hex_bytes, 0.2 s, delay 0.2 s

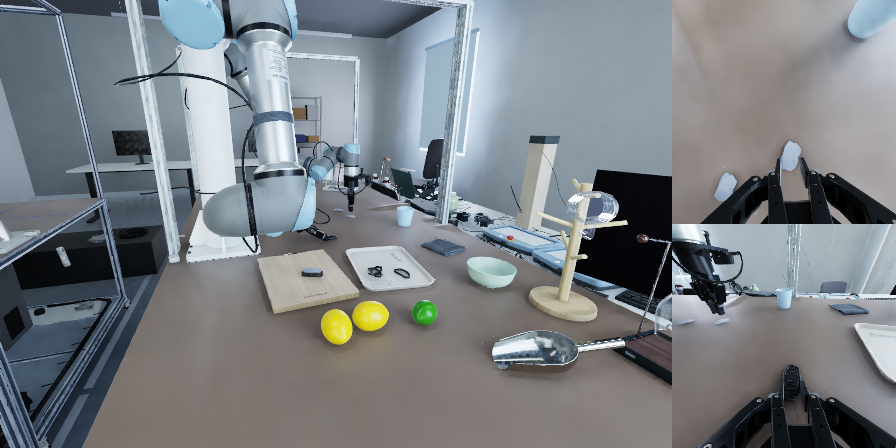R -47 448 1228, 73 57 37, 44 1 -90, 29. L 75 419 1568, 0 100 0, 1 0 -100, 33. Camera 464, 0 31 95, 100 0 0

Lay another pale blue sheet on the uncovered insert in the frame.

8037FC805800800800FF08107FD8528008008009DC
